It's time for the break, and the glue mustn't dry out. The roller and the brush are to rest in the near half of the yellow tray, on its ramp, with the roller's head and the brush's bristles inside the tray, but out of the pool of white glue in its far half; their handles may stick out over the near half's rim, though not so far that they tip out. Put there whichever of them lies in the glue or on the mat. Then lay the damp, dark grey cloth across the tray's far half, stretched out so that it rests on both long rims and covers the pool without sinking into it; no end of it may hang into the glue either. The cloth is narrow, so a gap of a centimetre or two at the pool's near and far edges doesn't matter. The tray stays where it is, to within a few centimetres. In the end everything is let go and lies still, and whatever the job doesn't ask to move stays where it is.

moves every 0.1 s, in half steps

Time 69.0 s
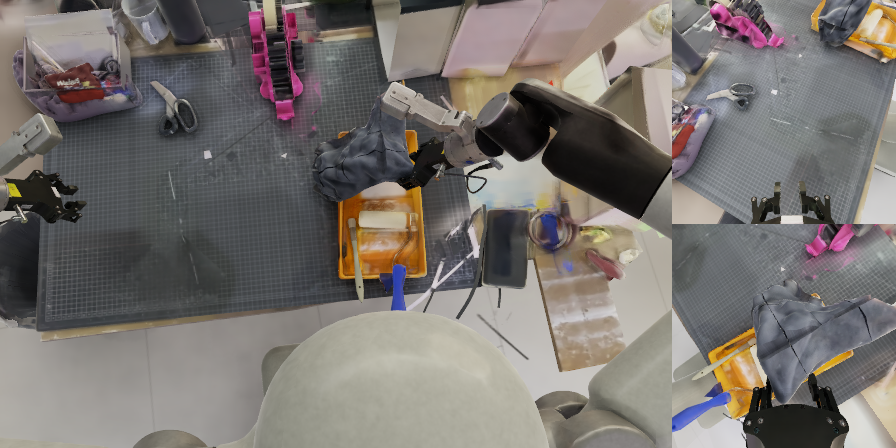C575 R534726336458590513547510588048e618640278 L392720322536590524555500416024e386643231

R522518498502502498490
R526522498
R524522498
R524524496500500498490
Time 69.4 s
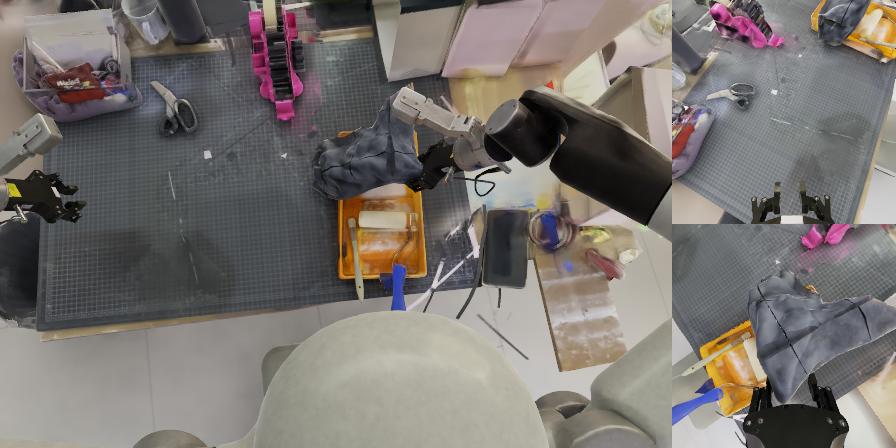C575 R539730336459590515547507588048e620641276 L392720322536590524555500416024e386643231

R524524498
R524524496500502496490
R520520496
R516522496e511520495
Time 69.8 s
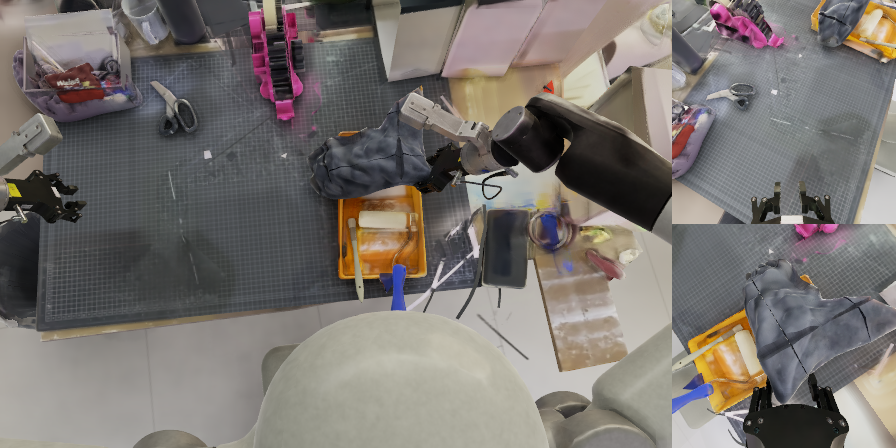C575 R543733336461590516548505588048e621642275 L392720322536590524555500416025e386643231

R516526498e511524495
R518530496498502498490
R520528498
R520528498
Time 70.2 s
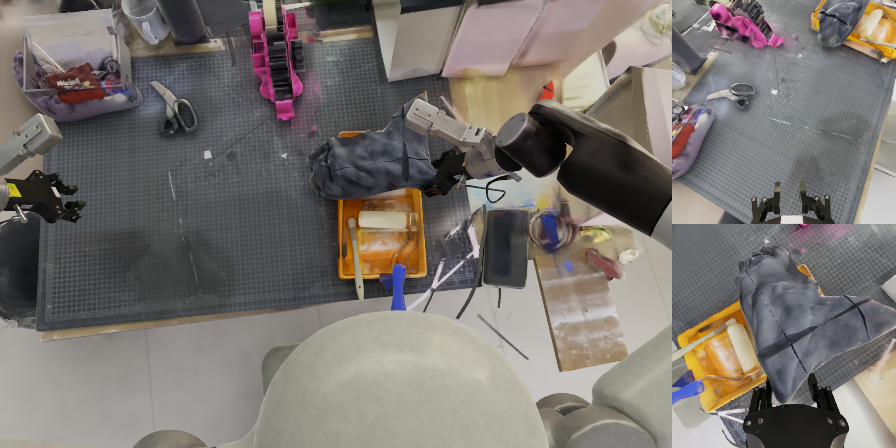C575 R546738336461591517548504588048e623645274 L392720322536590524555500416025e386643231

R520530498
R520528498500500498490
R518524498
R513524495
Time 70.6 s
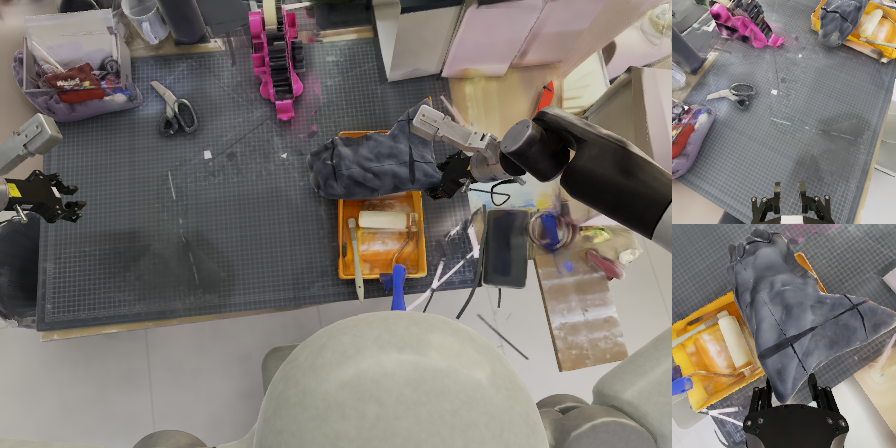C575 R549742336462591517548503588048e624647274 L392720322536590524555500416025e386643231

R510524497
R510524497e502520500
R508522497e504520500
R507520495496502498490
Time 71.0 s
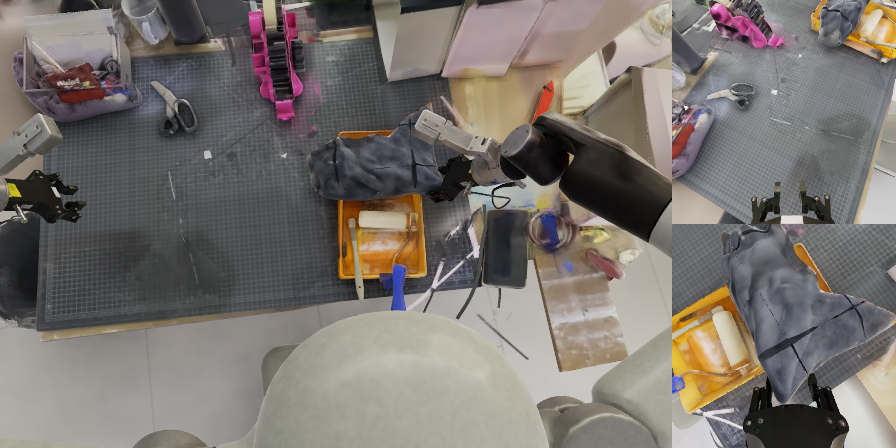C575 R550746336462591517548503588048e624649274 L392720322536590524555500416025e386643231

R508518497
R506516499
R504516498
R504516498
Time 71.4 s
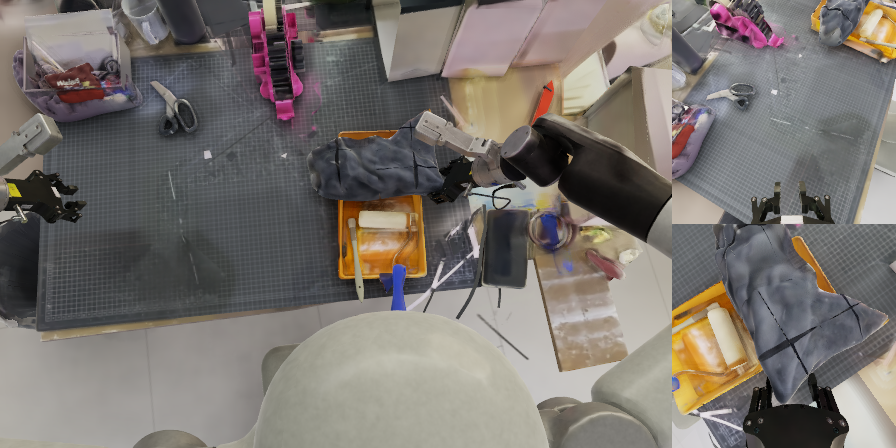C575 R551748336463591517548504587048e624650274 L392720322536590524555500416025e386643231

R504514496
R504514496
R504514498
R504514498
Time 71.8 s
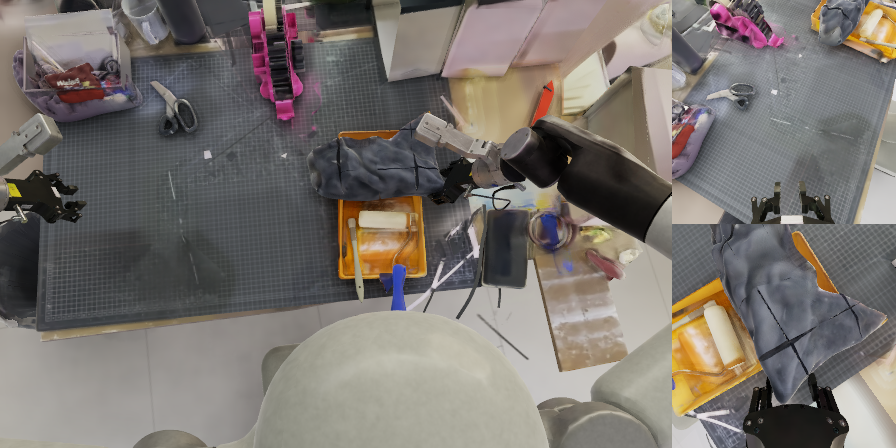C575 R552749336463591517548504587048e624651274 L392720322536590524555500416025e386643231

R504512496
R504512496
R504512498
R504512498
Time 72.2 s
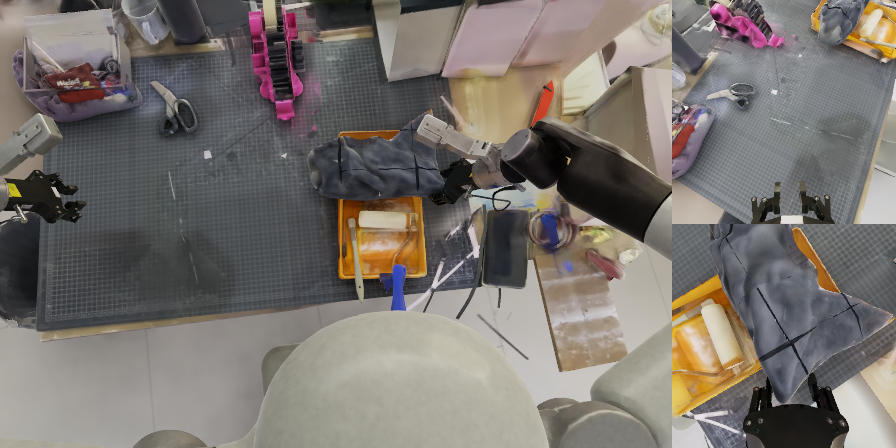C575 R552751336463591517548504587048e624651274 L392720322536590524555500416025e386643231

R504512496e502512498
R504514496e502512498
R504514496
R504510496
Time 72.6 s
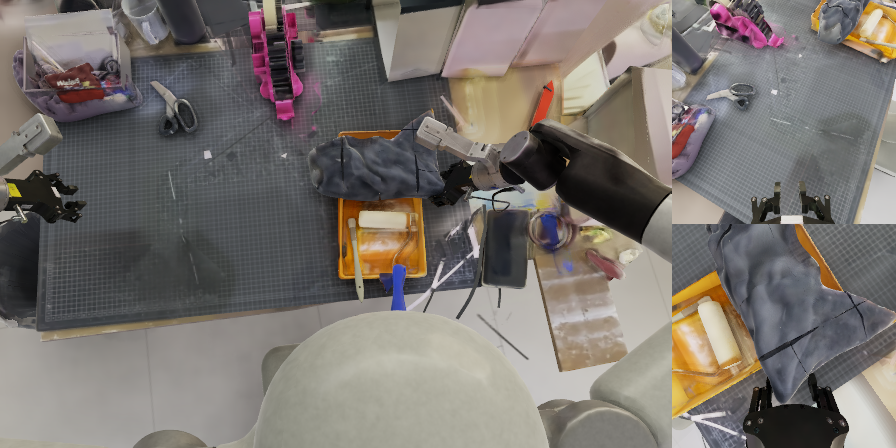C575 R552752336463591517548503588048e624653274 L392720322536590524555500416025e386643231

R504506498
R502506498
R502506498
R502506496
R502504496
R502504498
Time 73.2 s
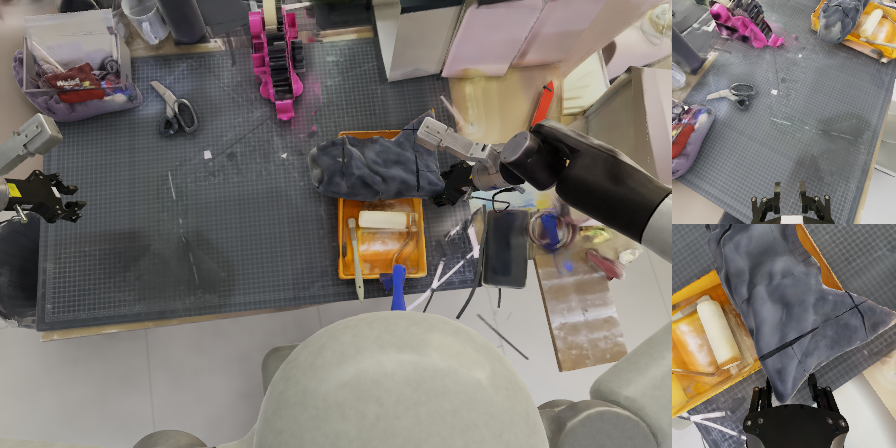C575 R553753336463591517548504588048e624653274 L392720322536590524555500416025e386643231

hold
hold
hold
hold
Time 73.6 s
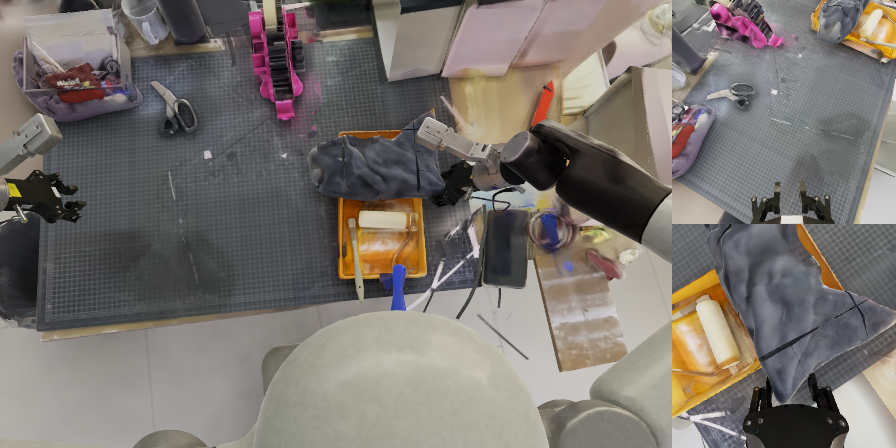C575 R553753336463591517548504587048e624653274 L392720322536590524555500416025e386643231

R500500498500500500523
R500500498500500500523
R500500500500500500519
R498500500500500500505
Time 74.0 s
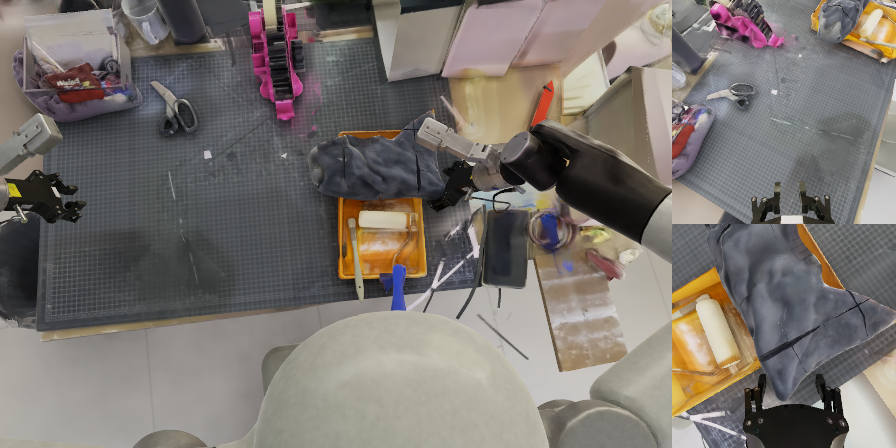C575 R553753336463591517548504587069e624653274 L392720322536590524555500416025e386643231

hold
hold
hold
R509492495
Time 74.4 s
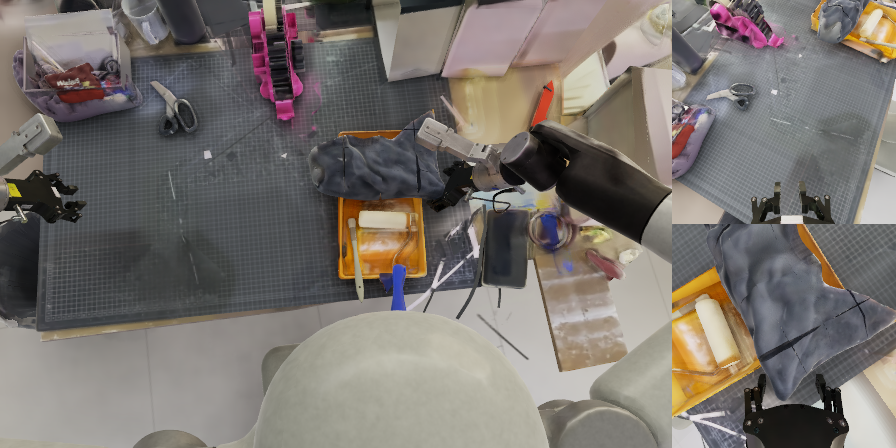C575 R553753336463591516548504587069e624653274 L392720322536590524555500416025e386643231

R517486492
R523480492
R523480492
R523480492
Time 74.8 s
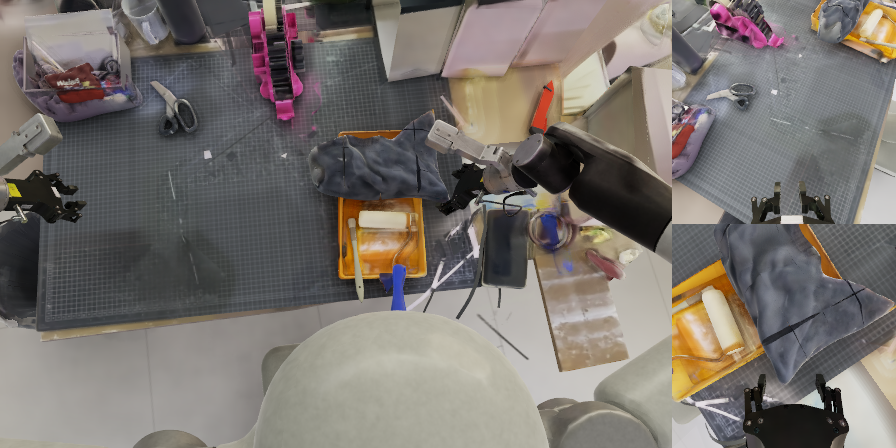C575 R557750333463592516548504588069e627652270 L392720322536590524555500416025e386643231

R514486495
R510480499
R508474499
R508468503
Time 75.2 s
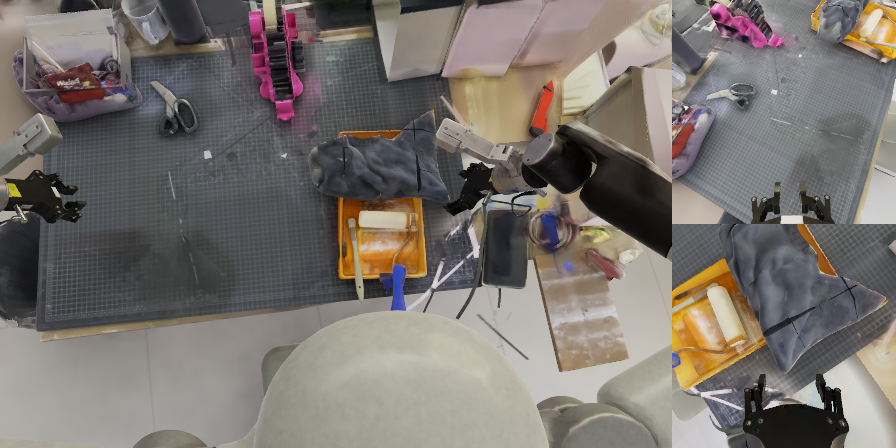C575 R559746332463592516548504587069e629651267 L392720322536590524555500416025e386643231

R508468501
R508468503
R508468503
R508468503
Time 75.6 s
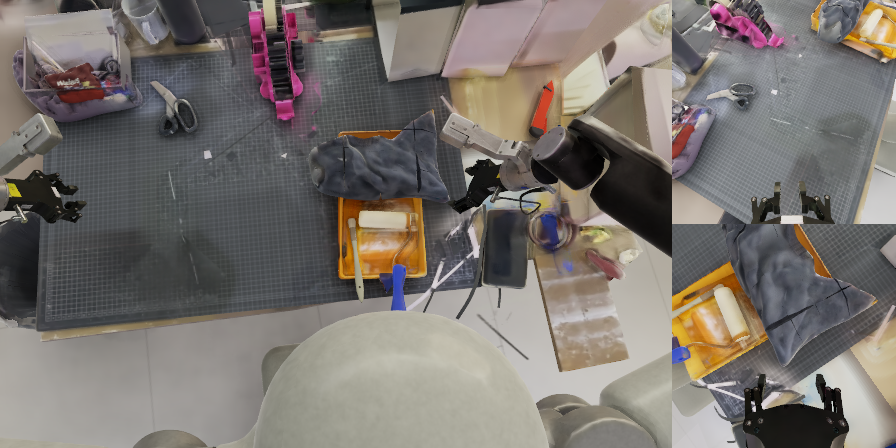C575 R561741332463592516548504587069e631650264 L392720322536590524555500416025e386643231

R508468503
R504480502
R500490504
R500496502
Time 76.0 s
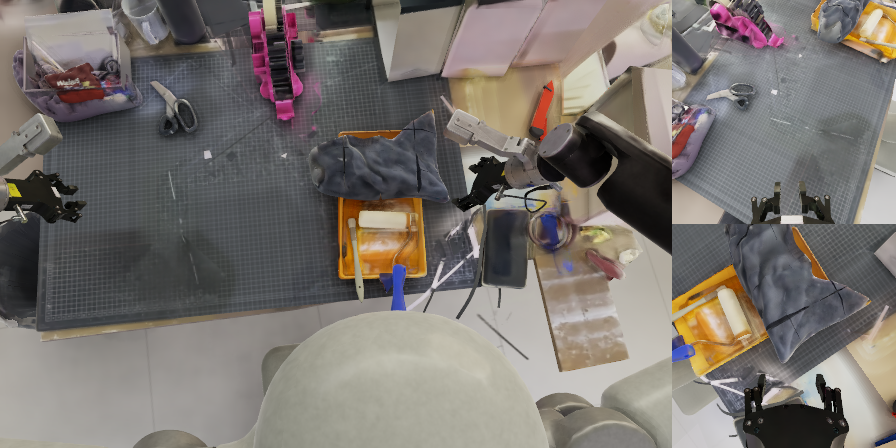C575 R562738332463592516548504587069e632649263 L392720322536590524555500416025e386643231

R500496502
R500496502
R500496502
hold
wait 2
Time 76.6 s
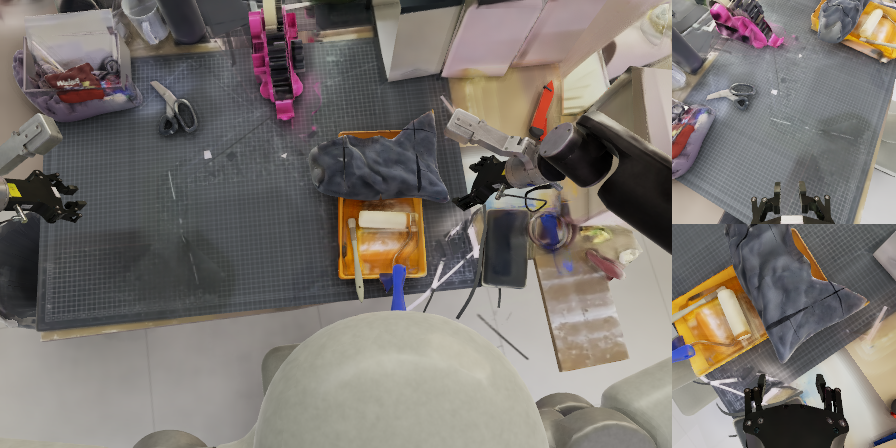C575 R562738332463592516548504587069e632649263 L392720322536590524555500416025e386643231

hold
hold
hold
hold
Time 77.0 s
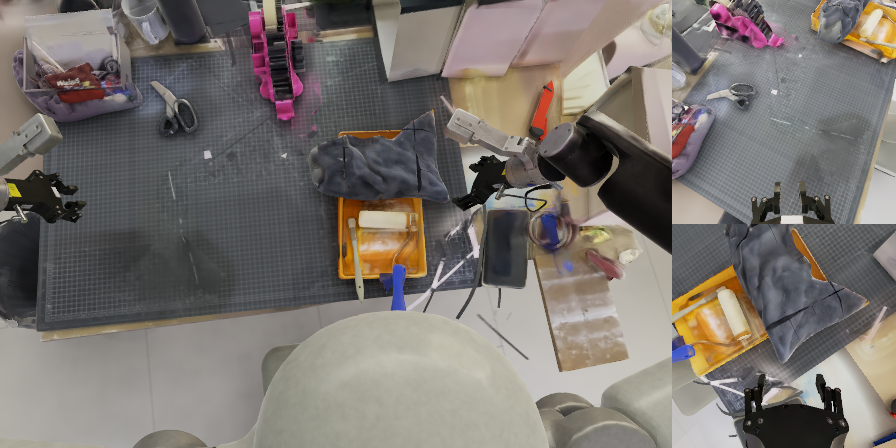C575 R562737332463591516548504587069e632649263 L392720322536590524555500416025e386643231

hold
hold
hold
hold
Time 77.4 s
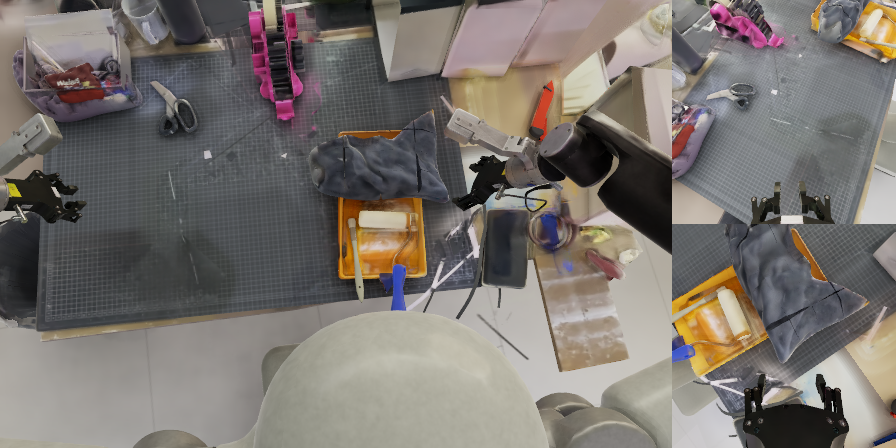C575 R562737332463591516548504587069e632649263 L392720322536590524555500416025e386643231

done
